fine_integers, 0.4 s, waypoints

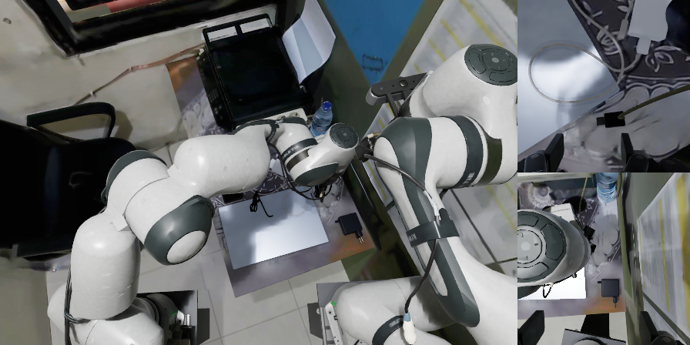R 314 -302 465, 13 2 -99, 18 -98 0, 89. L 368 -229 109, 0 0 -100, 95 -32 0, 57. Camera 12 -12 1135, 38 -2 -93, -6 -100 0
31444,-30246,46511,-31103,-2832,-2064,8857,36811,-22947,10904,25560,18244,34,5663

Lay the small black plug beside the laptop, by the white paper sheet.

done
